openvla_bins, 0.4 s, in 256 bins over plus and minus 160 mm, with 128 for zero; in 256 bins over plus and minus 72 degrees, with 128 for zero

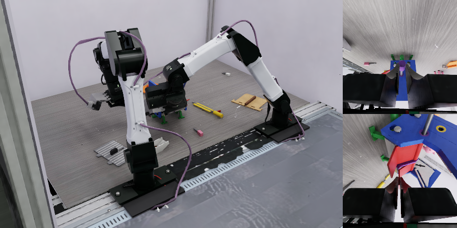R 24 -42 1375, -15 19 97, -35 -93 13, 3. L -147 -27 1353, 18 79 59, -49 -45 75, 14. Camera 745, 0 -86 -50

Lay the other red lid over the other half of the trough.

129 127 128 128 128 127 0 131 128 128 128 128 128 0
